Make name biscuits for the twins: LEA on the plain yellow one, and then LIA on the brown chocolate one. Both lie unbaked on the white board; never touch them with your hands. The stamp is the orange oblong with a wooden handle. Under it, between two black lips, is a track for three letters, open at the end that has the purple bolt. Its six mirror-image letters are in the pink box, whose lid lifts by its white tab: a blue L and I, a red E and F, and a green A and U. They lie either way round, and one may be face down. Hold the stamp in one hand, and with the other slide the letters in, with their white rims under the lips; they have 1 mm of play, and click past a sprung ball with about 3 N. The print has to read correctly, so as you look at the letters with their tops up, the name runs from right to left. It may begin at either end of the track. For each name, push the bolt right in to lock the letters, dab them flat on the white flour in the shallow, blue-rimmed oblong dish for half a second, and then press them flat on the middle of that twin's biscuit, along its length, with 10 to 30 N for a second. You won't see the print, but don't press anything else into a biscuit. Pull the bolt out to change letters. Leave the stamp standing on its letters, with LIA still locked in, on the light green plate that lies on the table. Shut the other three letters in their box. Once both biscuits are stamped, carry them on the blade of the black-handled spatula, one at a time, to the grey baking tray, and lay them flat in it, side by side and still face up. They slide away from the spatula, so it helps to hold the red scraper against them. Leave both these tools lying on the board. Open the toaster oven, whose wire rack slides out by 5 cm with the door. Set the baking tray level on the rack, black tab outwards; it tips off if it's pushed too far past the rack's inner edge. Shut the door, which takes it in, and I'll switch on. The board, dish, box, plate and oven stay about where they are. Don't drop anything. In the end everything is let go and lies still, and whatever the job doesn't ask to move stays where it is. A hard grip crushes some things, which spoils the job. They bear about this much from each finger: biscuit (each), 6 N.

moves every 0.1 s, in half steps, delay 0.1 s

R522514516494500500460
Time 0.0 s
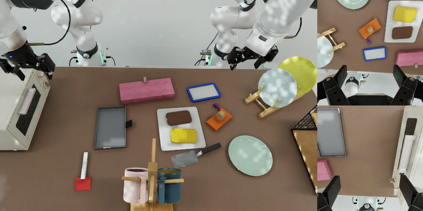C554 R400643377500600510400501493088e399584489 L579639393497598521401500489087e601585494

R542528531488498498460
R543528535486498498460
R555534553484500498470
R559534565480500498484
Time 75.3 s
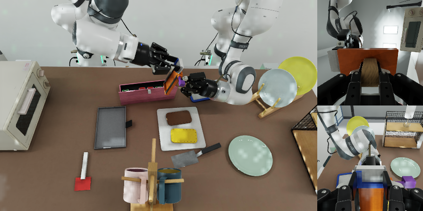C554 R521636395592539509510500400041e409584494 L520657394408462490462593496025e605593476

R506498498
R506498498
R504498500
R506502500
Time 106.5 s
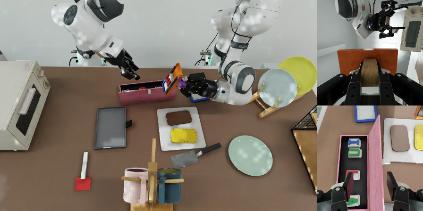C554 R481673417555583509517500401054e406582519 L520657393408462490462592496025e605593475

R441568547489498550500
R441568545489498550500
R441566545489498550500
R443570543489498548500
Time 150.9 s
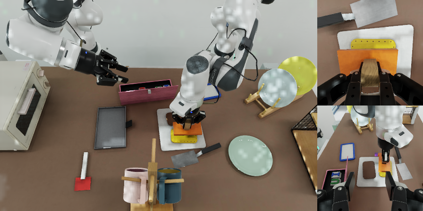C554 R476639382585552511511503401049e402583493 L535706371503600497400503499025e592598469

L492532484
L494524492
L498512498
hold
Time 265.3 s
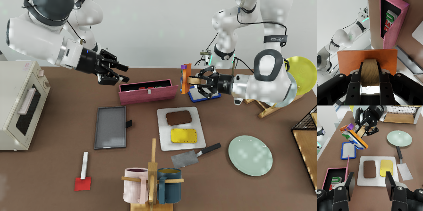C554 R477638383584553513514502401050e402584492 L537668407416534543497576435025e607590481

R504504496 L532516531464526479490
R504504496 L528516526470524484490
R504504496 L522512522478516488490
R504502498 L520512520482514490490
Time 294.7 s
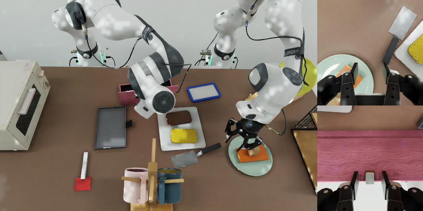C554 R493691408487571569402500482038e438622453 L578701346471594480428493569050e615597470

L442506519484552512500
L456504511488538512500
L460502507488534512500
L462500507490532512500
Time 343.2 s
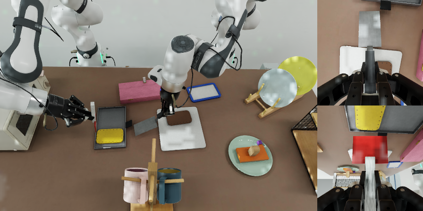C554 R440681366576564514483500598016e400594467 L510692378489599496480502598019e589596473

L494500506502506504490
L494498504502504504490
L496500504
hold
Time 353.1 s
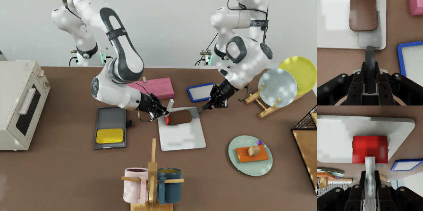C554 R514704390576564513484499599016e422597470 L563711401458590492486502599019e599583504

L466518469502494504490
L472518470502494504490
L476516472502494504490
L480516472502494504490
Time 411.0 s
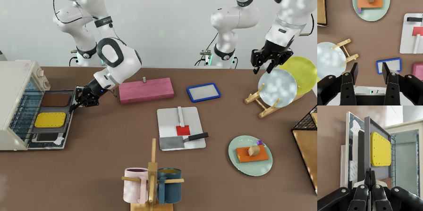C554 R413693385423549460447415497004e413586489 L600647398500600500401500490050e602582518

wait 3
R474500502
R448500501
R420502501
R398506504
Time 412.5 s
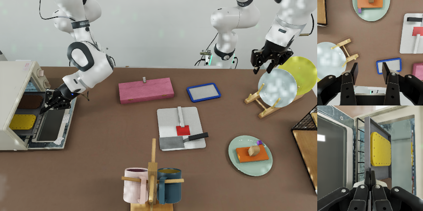C554 R381694381421546460450413498004e404584491 L600647398500600500401500490050e602582518

R456506519500498492496
R464508519500498492496
R470508518498498492496
R474508518498498492496
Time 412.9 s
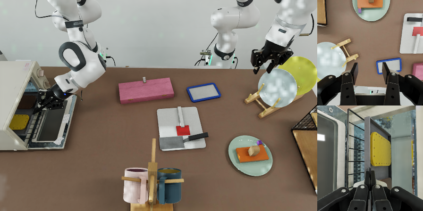C554 R374695381421547460450413498004e402584492 L600647398500600500401500490050e602582518

R482512520498500492496
R488516520498500492496
R494520518498500494496
R494520516500500494496
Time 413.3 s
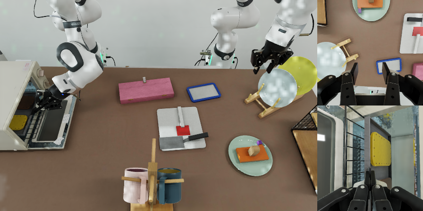C554 R372696382421547460449414498004e401584492 L600647398500600500401500490050e602582518

R494516514
R494514512
R494512510
R494512510
R494512512
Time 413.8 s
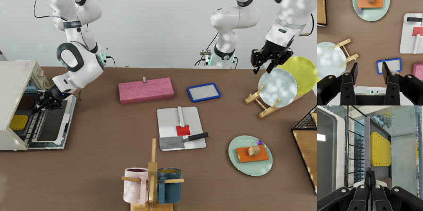C554 R372697382422547460449414498004e401584492 L600647398500600500401500490050e602582518

R492510510
R494508510
R498506508
R502506508
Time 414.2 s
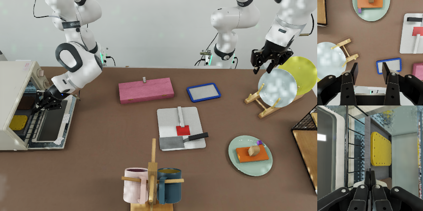C554 R371697383422548460449414498004e401584492 L600647398500600500401500490050e602582518

R504504508
R504502508
R504502508
R502502506
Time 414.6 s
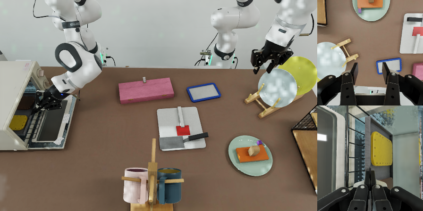C554 R371698383422548460448415498004e401584492 L600647398500600500401500490050e602582518

R502502506
R502502504
R502502502
hold
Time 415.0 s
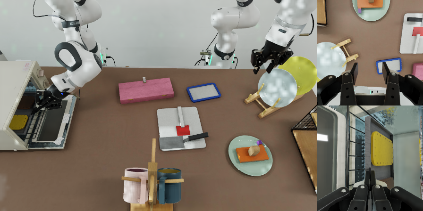C554 R371698384423549460447415498004e400583493 L600647398500600500401500490050e602582518

hold
hold
R502502500500500500537
R502502500500500500537
R502502500500500500536
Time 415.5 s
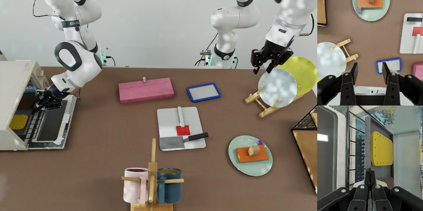C554 R372698384423550460447415498016e400583493 L600647398500600500401500490050e602582518

R498496496500500502524
R500498494500500500513
R506506494
R506506494
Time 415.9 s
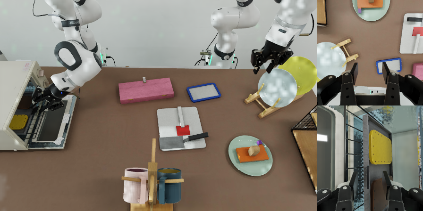C554 R371697384422549460447415499040e400583493 L600647398500600500401500490050e602582518

R506508494
R506508494
R506508494
R506508494
R506508494
R506508494
R526494506
R548480517
R570480503506504500500
R582478487510512500500
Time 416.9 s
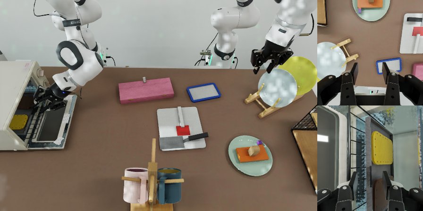C554 R374697385423550460446416499041e400583494 L600647398500600500401500490050e602582518

R574474473510514504500
R571478445512516506500
R565490427516520506500
R565502413518522508500
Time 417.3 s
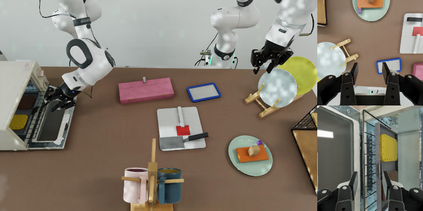C554 R387695384423554467443418499041e405585490 L600647398500600500401500490050e602582518

R551504423516518510500
R555506421516518510500
R561508423516520510500
R569504417518522508500
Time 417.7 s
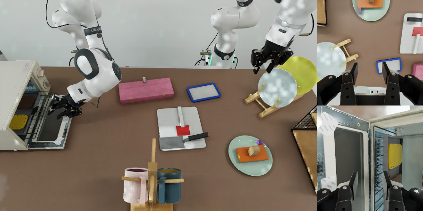C554 R393697376420556477443418499041e413589481 L600647398500600500401500490050e602582518

R559500429514518508500
R561508427516518508500
R561518429516518506500
R563522429516520506500
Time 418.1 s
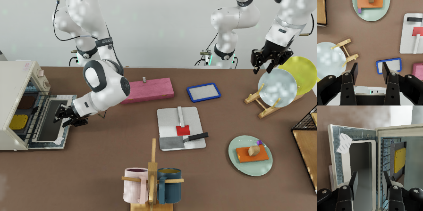C554 R402699366418557489443418500041e423598469 L600647398500600500401500490050e602582518

R549544441514514506500
R533562455512510506500
R516558472510506506500
R494548482508504504500
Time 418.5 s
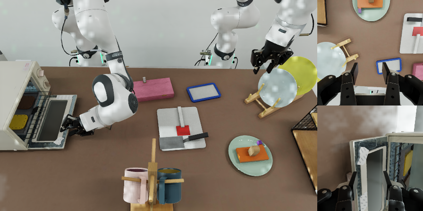C554 R407705361417556495444417500041e428606461 L600647398500600500401500490050e602582518

R484530488506504502500
R480520488
R488510488
R490510490
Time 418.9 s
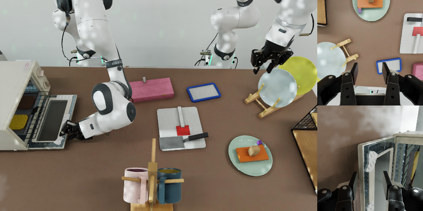C554 R403711360417555498445417499041e429610458 L600647398500600500401500490050e602582518

R492512492
R492514492
R490514494
R488514494
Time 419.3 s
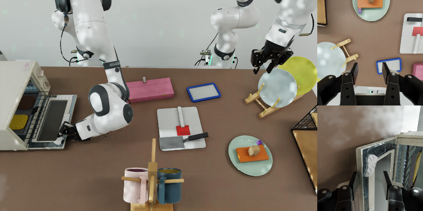C554 R401713359417556498444417499041e429611457 L600647398500600500401500490050e602582518

R488512494
R488508494
R494504494
R498500494
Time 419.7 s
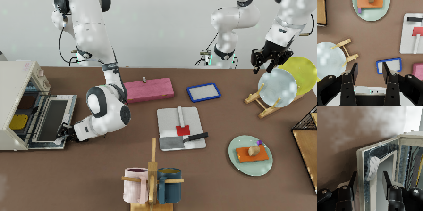C554 R399715359417556499444417499041e428611456 L600647398500600500401500490050e602582518

R500498494
R502498492
R502498492
R502498494
R502496494
R504496494
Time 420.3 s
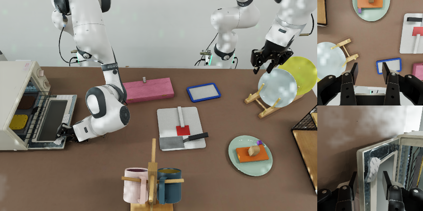C554 R399715359417556499444417499041e428611456 L600647398500600500401500490050e602582518

R504496494
R502496494
R500498496
hold
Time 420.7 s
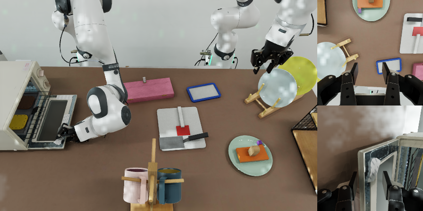C554 R399715359417555498445417498041e429612456 L600647398500600500401500490050e602582518

hold
hold
hold
hold
R502474502500500498485
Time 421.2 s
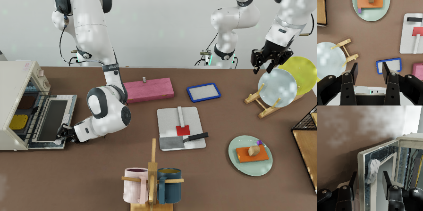C554 R399715358417555498445417498041e429612456 L600647398500600500401500490050e602582518

R508450502500500494485
R500430502500500484487
R490414508500502476500
R478408512501502468500
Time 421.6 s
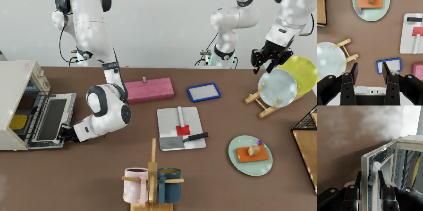C554 R400709357418558497443418497026e427609458 L600647398500600500401500490050e602582518

R470412516501502464500
R460422519501502462500
R458432521499500462500
R452440523499500462500
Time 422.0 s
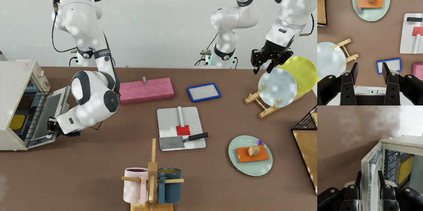C554 R396697355426568498433426498026e421602462 L600647398500600500401500490050e602582518

R448444523499500462500
R442448525501500464500
R436450525501500466500
R432458523501500468500
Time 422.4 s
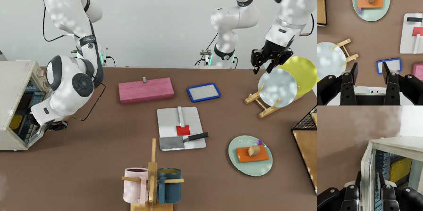C554 R388687355437578499422437498026e413596468 L600647398500600500401500490050e602582518

R432464523498500470500
R436468521498500472500
R442468521498500474500
R474460520498500480500
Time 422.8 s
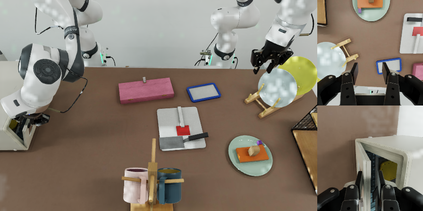C554 R375680356448585500415448497026e407592472 L600647398500600500401500490050e602582518

R504450518496498486500
R550434521496498490500
R580420525498500492500
R601430534500500494500
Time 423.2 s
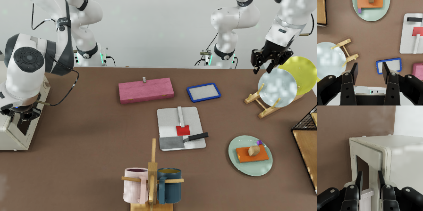C554 R376672357451587498413451497026e405590475 L600647398500600500401500490050e602582518

R611448538500502494500
R609468542498504494500
R577484535498504494500
R573488535498506496500
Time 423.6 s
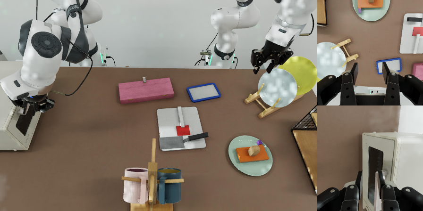C554 R389665359451587498413451495026e407589478 L600647398500600500401500490050e602582518

R575486539498506496500
R589482543498506496500
R573482537498506494500
R577480539498506494500
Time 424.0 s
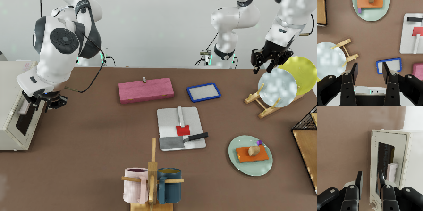C554 R401664363451587498413451495026e409589479 L600647398500600500401500490050e602582518

R577480539498506494500
R587478543498506496500
R571482537498506496500
R575480537498506496500
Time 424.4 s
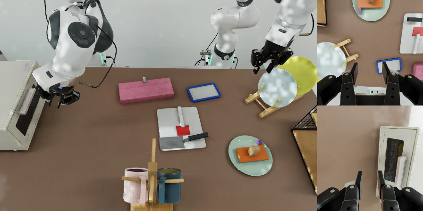C554 R412662366451587498413451495026e410588481 L600647398500600500401500490050e602582518

R579480539498506494500
R589478541498506494500
R571482535498506496500
R573482535498506496500
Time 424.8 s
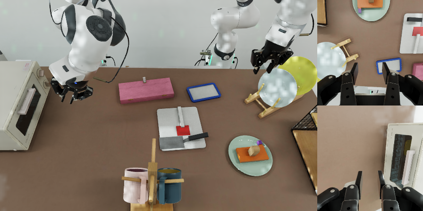C554 R422660369452588498412452495026e412588481 L600647398500600500401500490050e602582518

R575484535498506496500
R577484535498508496500
R572486531498508498500
R564488527498506498500
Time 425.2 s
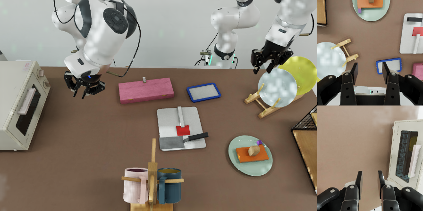C554 R432657373452588497412452495026e414588482 L600647398500600500401500490050e602582518

R554492521500506498500
R546496517500506496500
R540496515500508496500
R536496515500508498500
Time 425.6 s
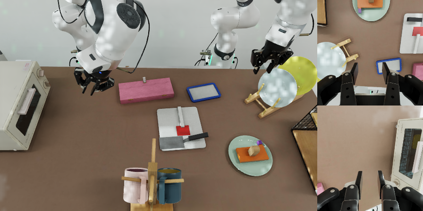C554 R439655375452588497412452495026e416589482 L600647398500600500401500490050e602582518

R532496515500508498500
R532498515498508498500
R530498514498506496500
R530498516500506496500
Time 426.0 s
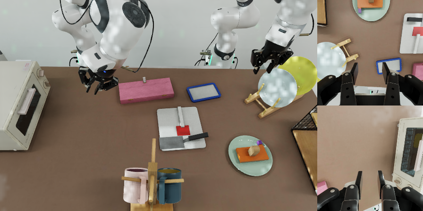C554 R442655376452588497412452495026e417590481 L600647398500600500401500490050e602582518

R524498514500506498500
R520498512500508498500
R516500510500508498500
R512500510500508498500
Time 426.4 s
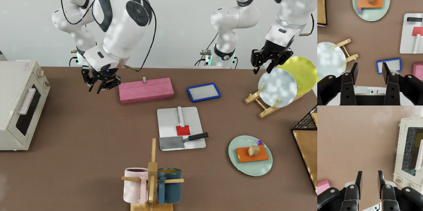C554 R444655377452588498412452495026e418590481 L600647398500600500401500490050e602582518

R512500510498506498500
R512500510498506496500
R510500510
R504498508
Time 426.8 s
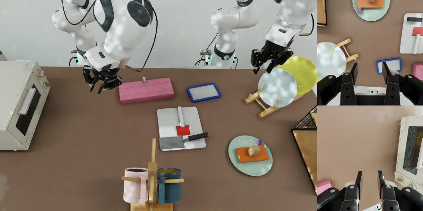C554 R445655377453588498412453497026e418590481 L600647398500600500401500490050e602582518

R500498506
R498498504
R496498502
R496498502
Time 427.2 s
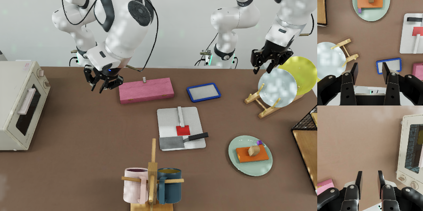C554 R446655378453588498412453498026e418590481 L600647398500600500401500490050e602582518

R496498502
R496498502
R496500502
hold
R498502502
R498504502
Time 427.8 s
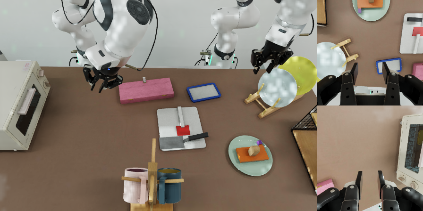C554 R446654378454589498411454498026e418590481 L600647398500600500401500490050e602582518

R500502504
R500502504
R498502502
hold
R498502502
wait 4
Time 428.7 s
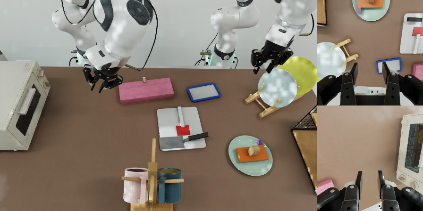C554 R445655378454589498412453498026e418590481 L600647398500600500401500490050e602582518

R500500500500500500540 L500500500500500500530
R500500498500500500540 L500500500500500500530
R500500498500500500540 L500500500500500500529
R500500498500500500540 L500500500500500500516
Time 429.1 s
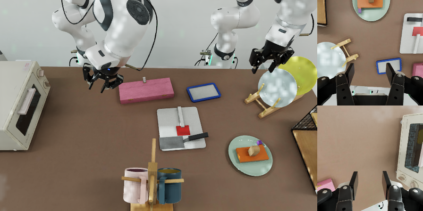C554 R445654378454589498411453498046e418590481 L600647398500600500401500490070e602582518

R500500498500500500528
R500500498500500500517
R500500498500500500505
hold
